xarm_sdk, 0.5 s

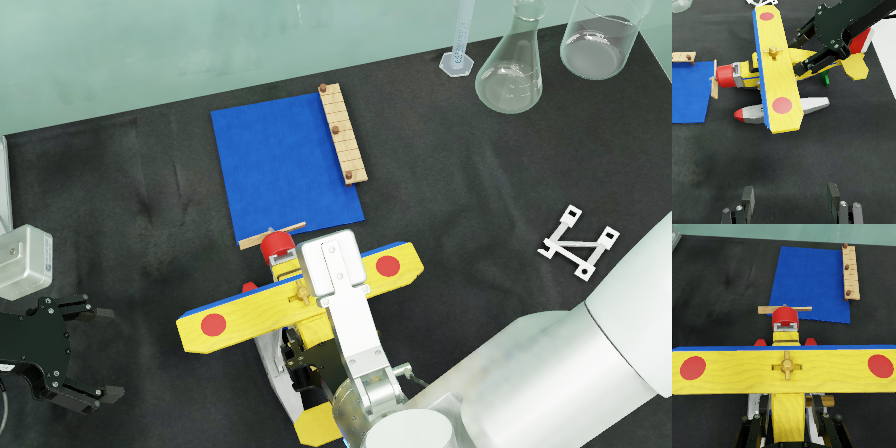R 418 3 99, 76 11 -64, 14 -99 0, 42. L 438 202 114, 2 -72 -69, -100 -2 0, 70. Camera 98 64 821, 51 -12 -85, -23 -97 0
right.set_servo_cartesian([417.6, 2.8, 98.6, 179.9, -50.5, 8.1])
right.set_gripper_position(500)
left.set_servo_cartesian([438.1, 201.9, 113.9, -179.6, -46.0, -89.2])
left.set_gripper_position(842)

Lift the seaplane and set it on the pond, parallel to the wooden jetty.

right.set_servo_cartesian([416.9, 4.7, 93.3, 180.0, -50.5, 8.3])
right.set_gripper_position(0)
left.set_servo_cartesian([437.9, 201.9, 113.8, -179.6, -45.9, -89.1])
left.set_gripper_position(848)
